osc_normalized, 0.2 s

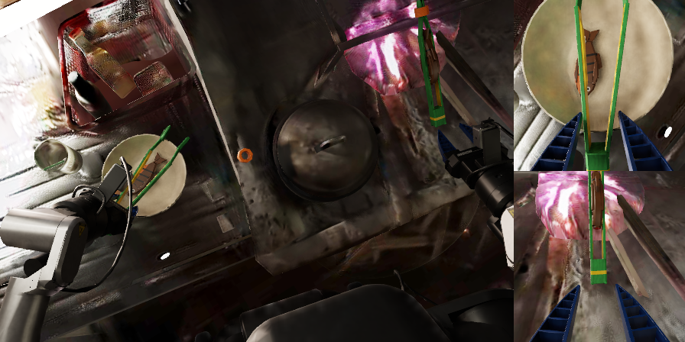R 315 -495 51, 82 -7 -57, -3 -100 6, 46. L 403 251 6, 22 -26 -94, -76 -65 0, 46. Camera 183 9 1001, 19 -7 -98, -32 -95 0

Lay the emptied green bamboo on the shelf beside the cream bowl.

[0.027, -0.005, -0.022, 0.000, 0.000, 0.000, 0.07, 0.000, 0.000, 0.000, 0.000, 0.000, 0.000, 0.96]
